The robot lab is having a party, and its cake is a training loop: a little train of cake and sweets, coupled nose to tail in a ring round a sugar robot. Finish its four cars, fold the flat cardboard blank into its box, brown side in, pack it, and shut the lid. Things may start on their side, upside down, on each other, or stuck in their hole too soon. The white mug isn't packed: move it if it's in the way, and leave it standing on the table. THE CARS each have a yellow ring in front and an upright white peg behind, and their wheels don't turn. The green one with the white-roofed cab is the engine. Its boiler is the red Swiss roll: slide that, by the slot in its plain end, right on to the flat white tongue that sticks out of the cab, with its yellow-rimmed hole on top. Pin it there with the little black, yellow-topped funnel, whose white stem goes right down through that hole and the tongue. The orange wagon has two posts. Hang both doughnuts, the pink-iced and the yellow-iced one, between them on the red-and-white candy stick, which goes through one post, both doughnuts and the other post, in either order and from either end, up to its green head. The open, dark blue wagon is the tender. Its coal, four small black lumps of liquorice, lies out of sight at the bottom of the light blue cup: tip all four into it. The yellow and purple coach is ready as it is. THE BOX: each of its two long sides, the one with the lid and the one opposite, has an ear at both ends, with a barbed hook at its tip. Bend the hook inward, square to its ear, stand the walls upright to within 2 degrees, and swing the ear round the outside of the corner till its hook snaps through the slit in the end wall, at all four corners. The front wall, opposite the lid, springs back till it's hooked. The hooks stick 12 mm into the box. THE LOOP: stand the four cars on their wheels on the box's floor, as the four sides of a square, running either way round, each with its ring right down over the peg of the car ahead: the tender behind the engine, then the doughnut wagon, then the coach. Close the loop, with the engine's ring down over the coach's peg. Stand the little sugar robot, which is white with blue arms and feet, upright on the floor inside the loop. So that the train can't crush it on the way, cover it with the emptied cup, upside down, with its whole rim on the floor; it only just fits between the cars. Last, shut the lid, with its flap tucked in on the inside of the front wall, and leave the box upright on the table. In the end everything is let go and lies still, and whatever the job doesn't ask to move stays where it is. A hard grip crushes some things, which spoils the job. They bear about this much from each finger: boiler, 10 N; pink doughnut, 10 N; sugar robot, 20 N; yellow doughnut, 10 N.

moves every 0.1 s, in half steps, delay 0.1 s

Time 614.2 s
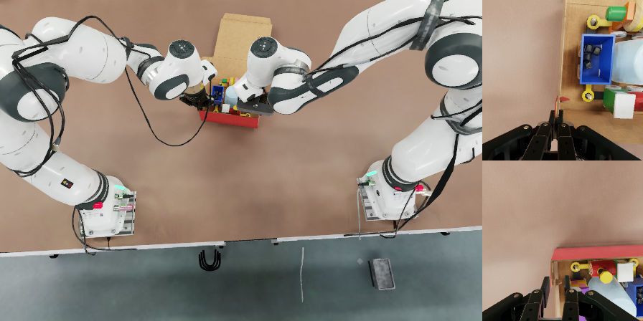C572 R512759381499600502402498517023e606625349 L456769387500600501599500488006e391622330

R536474507495536496500 L495498496498502501495
R539480508495540496500 L494498499498504501495
R541480514495546496500 L491496505498510501495
R543478517496550498500 L490494510498514501495
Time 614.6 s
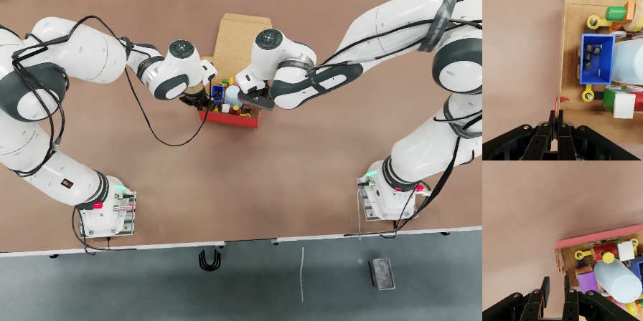C572 R515754384499600502405499532023e608623345 L456769387500600501599500488006e391622330

R543476520496552498500 L488494520498522501495
R544474521496554498500 L488494527498526501495
R546476520496556498500 L490494536500534500495
R545476518496556498500 L492496545500538500495
